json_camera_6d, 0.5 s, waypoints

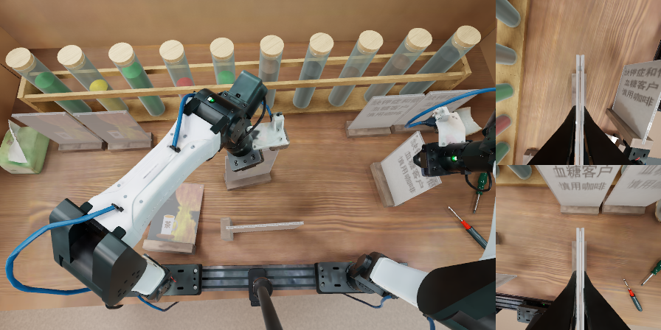R 398 -13 631, -9 1 100, 99 -9 9, 6. L 11 -21 644, 29 26 92, 25 91 -33, 6. Camera 786, 0 -31 -95
{"right": {"position": [0.398, -0.013, 0.631], "rotation": [-0.091, -0.996, 0.006, 0.991, -0.090, 0.094], "gripper": 0.006}, "left": {"position": [0.011, -0.021, 0.644], "rotation": [0.923, -0.326, -0.205, 0.247, 0.910, -0.334], "gripper": 0.006}}

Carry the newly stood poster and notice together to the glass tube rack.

{"right": {"position": [0.296, -0.069, 0.609], "rotation": [-0.663, -0.729, -0.170, 0.691, -0.684, 0.234], "gripper": 0.000}, "left": {"position": [-0.086, -0.071, 0.626], "rotation": [0.927, -0.186, -0.326, 0.083, 0.949, -0.304], "gripper": 0.000}}
